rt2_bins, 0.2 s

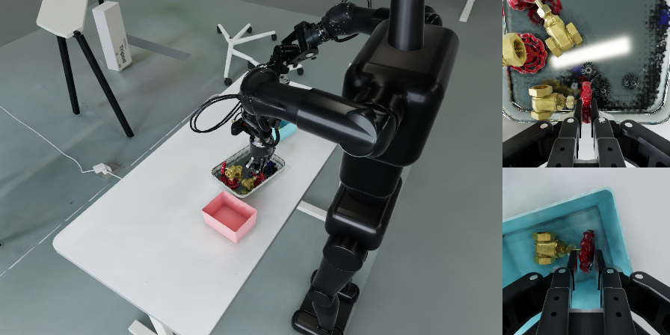R 448 -259 52, 14 15 -98, 81 -59 2, 22. L 340 40 49, 11 -7 -99, -24 -97 4, 11. Camera -94 826 956, 36 -61 -70, -87 -49 -2

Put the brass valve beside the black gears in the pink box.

0 128 128 128 128 128 128 192 128 128 128 128 128 128 255
